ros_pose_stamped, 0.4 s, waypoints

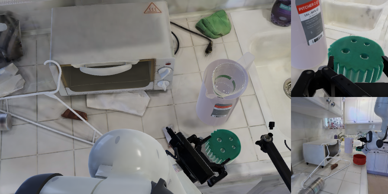R 447 -318 82, 47 -80 -37, -87 -49 -4, 78. Camera 129 -67 1076, 46 -6 -89, -12 -99 0
pose: {position: {x: 0.4474, y: -0.3178, z: 0.0817}, orientation: {x: 0.709, y: -0.426, z: 0.494, w: 0.269}}
gripper: {position: 0.0785}

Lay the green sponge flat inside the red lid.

pose: {position: {x: 0.4473, y: -0.1458, z: 0.1320}, orientation: {x: 0.699, y: -0.437, z: 0.481, w: 0.299}}
gripper: {position: 0.0603}
